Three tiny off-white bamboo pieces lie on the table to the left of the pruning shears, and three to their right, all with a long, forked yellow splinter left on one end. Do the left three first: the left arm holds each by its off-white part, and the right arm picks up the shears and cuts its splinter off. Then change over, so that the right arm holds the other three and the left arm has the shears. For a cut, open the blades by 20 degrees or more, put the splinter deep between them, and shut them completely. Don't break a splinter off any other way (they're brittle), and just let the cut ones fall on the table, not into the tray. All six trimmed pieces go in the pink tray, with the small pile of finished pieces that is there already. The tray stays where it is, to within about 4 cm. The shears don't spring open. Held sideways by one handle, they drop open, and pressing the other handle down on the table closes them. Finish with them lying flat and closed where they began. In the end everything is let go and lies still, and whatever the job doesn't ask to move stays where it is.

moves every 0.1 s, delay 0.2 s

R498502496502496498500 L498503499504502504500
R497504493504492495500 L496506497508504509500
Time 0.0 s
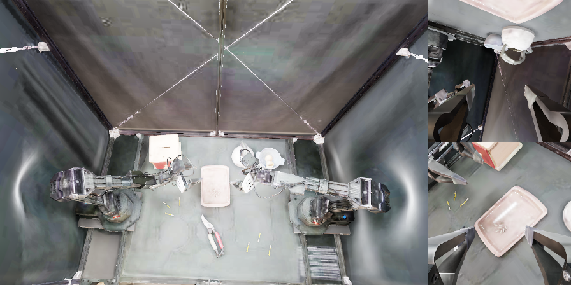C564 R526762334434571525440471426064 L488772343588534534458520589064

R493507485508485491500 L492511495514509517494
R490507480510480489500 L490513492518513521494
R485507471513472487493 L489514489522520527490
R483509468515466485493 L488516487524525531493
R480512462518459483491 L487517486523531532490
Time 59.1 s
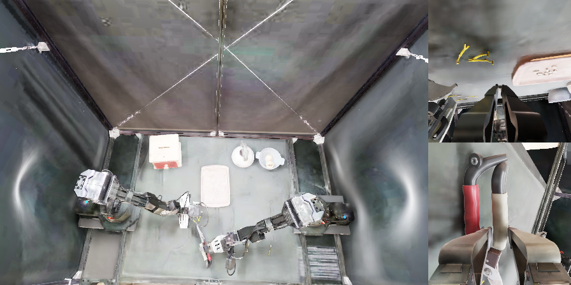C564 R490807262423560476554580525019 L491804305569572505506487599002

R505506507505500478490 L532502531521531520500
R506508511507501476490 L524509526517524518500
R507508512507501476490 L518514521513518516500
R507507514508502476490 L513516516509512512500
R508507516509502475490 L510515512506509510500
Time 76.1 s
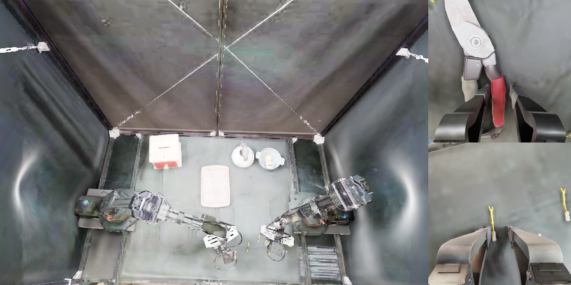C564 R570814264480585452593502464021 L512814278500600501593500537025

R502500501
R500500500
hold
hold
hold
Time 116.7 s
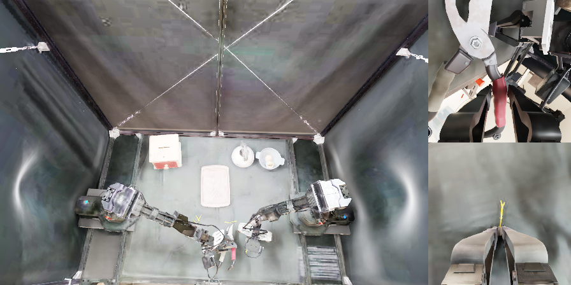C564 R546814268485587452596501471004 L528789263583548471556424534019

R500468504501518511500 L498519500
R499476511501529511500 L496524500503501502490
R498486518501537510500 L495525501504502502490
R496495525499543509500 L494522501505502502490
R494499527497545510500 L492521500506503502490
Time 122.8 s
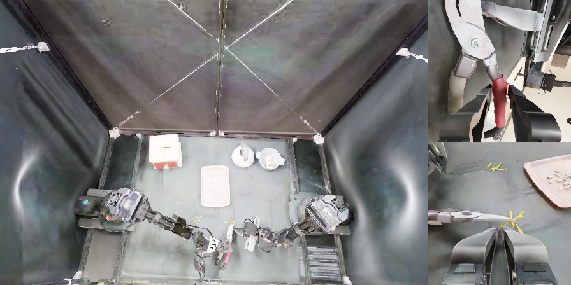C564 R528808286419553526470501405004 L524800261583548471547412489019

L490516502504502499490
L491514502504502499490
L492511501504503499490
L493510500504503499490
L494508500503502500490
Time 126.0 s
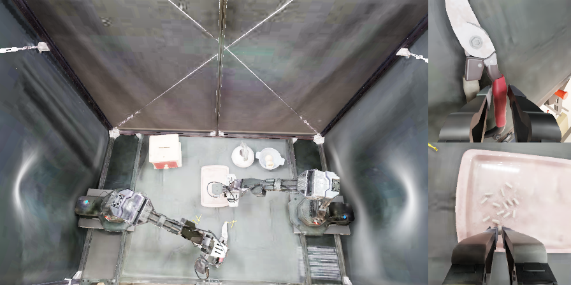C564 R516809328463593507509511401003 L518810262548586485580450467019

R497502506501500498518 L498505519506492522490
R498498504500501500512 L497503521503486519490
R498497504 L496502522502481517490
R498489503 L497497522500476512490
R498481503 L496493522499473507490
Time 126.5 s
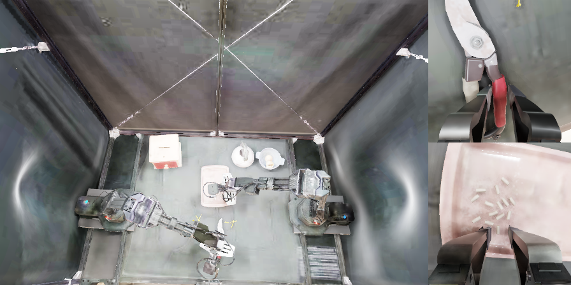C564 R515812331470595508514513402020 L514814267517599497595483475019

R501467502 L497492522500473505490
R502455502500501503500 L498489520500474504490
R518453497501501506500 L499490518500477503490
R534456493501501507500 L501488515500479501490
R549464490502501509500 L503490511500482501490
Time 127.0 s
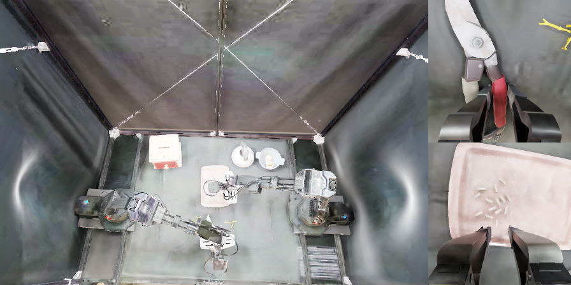C564 R517803330470595508514513402021 L509814273503600501599497514019

R555470488502501510500 L504491509501484502490
R553474488502501512506 L507490506500490500490
R550479488502501512506 L509491505500495499490
R540486491502501510500 L509491505499498498490
R531491493502501508500 L511490505499499497490
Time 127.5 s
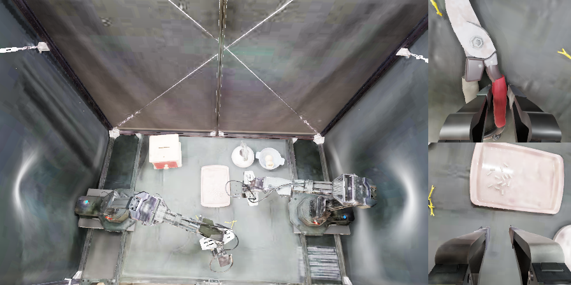C564 R536787326456589512512518402024 L507814276497600502593502536019

R518497496501500504500 L510490505499499497490
R509502498 L510490504499499497490
R504505499 L509491503499499497490
R503505499 L506494502
R503505499 L504495500
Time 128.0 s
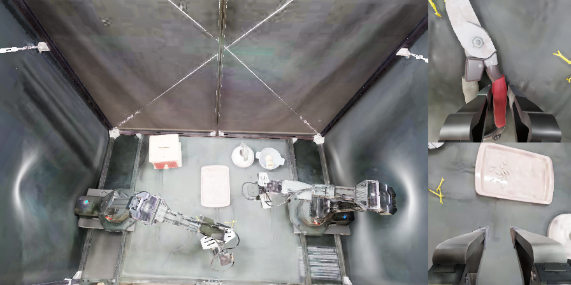C564 R545783324447584514510522403026 L508814277497600502593502537019

R503505499 L502496499
R502504500 L501496498
R501503500 L502496499
L501497499
L501496499
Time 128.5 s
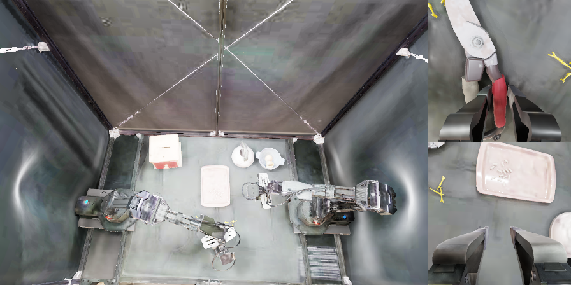C564 R545783323448584514510522403026 L509813277498600502593501538019

L501496499
L501497500
L501497499
L500498499
hold
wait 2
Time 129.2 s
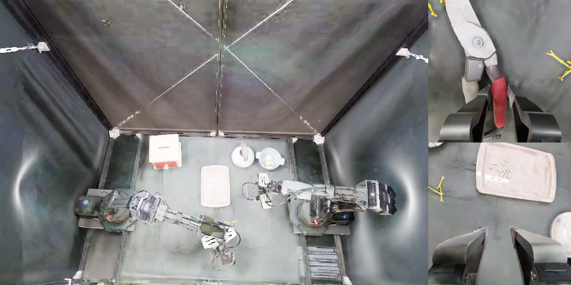C564 R546784324448584513510521403026 L509812277499600502593501538019

hold
L500502501
L500503500
L500505500
L499506500
L498506500
L498506500
L497506500501500501514
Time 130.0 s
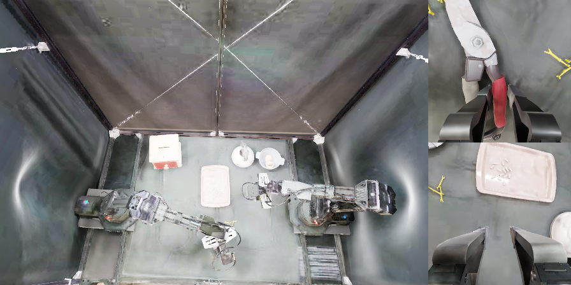C564 R546784324448584513510521403026 L510812277500600501593500538019

L497506501501500501506
L497506501
L496506501
L496505501
L497505501
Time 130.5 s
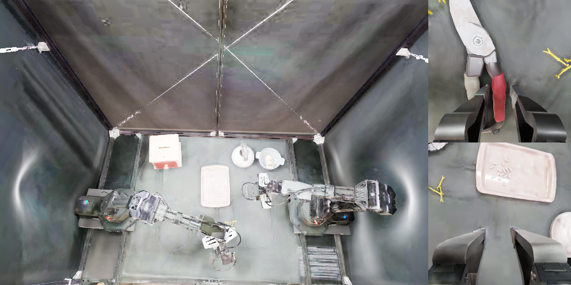C564 R546784324448584513510521403026 L510812277501600501593499538025

L498504500
L498503500
L498503500
L499503500
L499503500
L499503499
L500502500
hold
L499502500
L499502500
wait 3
L500496500
L500491500
L501483499
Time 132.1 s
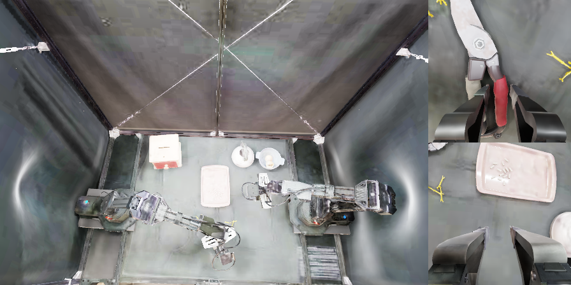C564 R546784324448584513510521403026 L509814277499600502593500537025

L502475499
L504469499
L506463498499500497500
L503454499499500497500
L498446500499500497500
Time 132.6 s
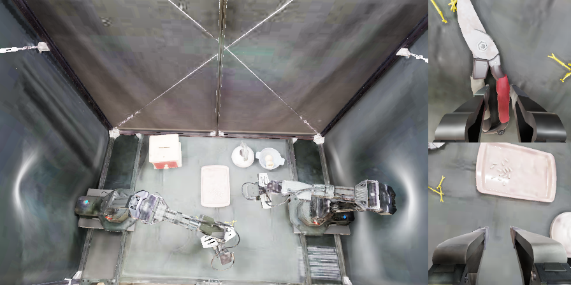C564 R546784324448584513510521403026 L508810278496600503593503538025

L478452505499500498500
L459462510499500499500
L445473514
L441479515500501499500
L439482515
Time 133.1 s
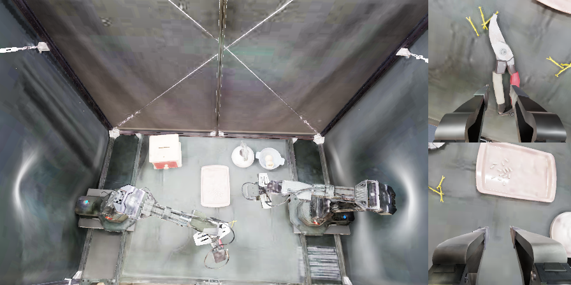C564 R546784324448584513510521403026 L498795280495600503593503538025

L439483516499501498500
L442486516499500496505
L447488515498500495505
L458492511498501495500
L468494508499501496500
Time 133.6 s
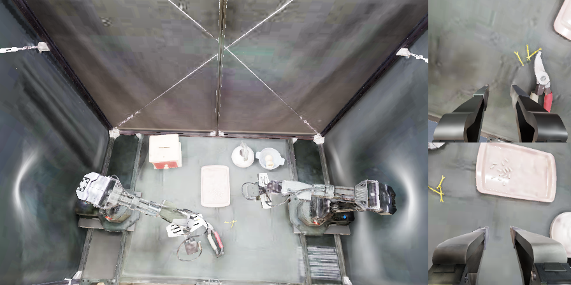C564 R546784324448584513510521403026 L471788287497600502593502537028

L482498504
L493499502
L499501501
L500501501
L500501501
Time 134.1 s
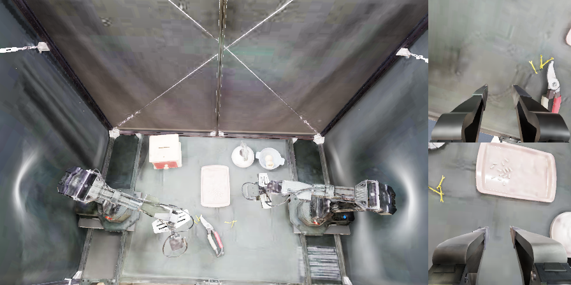C564 R546784324448584513510521403026 L461785289502600501593498537029

hold
hold
hold
hold
hold
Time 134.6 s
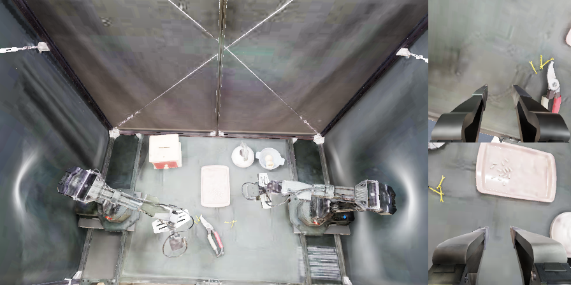C564 R546784324448584513510521403026 L461786289502600501593498537029

hold
hold
hold
hold
hold
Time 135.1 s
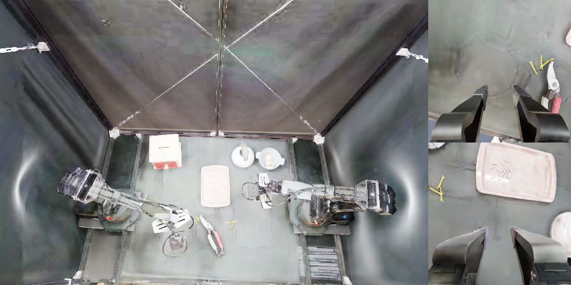C564 R546784324448584513510521403026 L461786289502600501593498537029

hold
hold
hold
hold
hold
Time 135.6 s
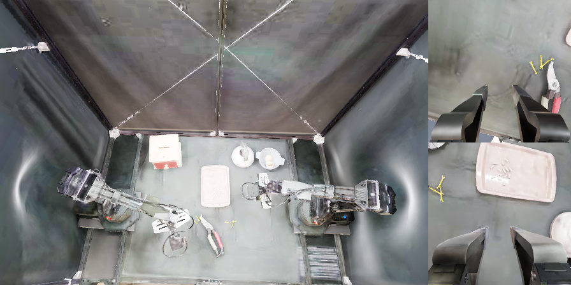C564 R546784324448584513510521403026 L461786289502600501593498537029

done
